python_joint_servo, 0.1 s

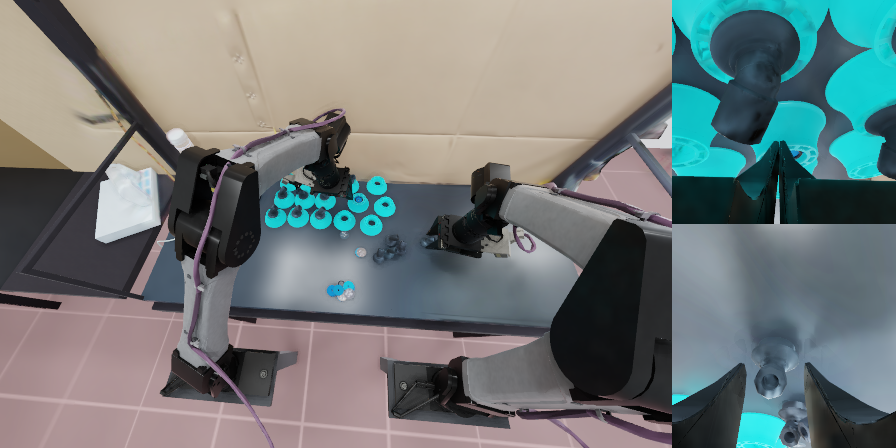R joints -10 101 59 -43 -4 89, 319 -237 29, 10 5 -99, -98 15 -10, 34. L joints -23 133 108 -54 6 -103, 439 -12 37, 12 -17 -98, 97 -17 15, 0. Camera 66 -19 587, 46 6 -89, 7 -100 -3
right.servo_j([-0.170, 1.768, 1.036, -0.746, -0.063, 1.557])
right.gripper.move(0.034)
left.servo_j([-0.398, 2.321, 1.880, -0.949, 0.105, -1.799])
left.gripper.move(0.000)

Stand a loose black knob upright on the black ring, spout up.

right.gripper.move(0.032)
left.servo_j([-0.400, 2.332, 1.896, -0.966, 0.098, -1.796])
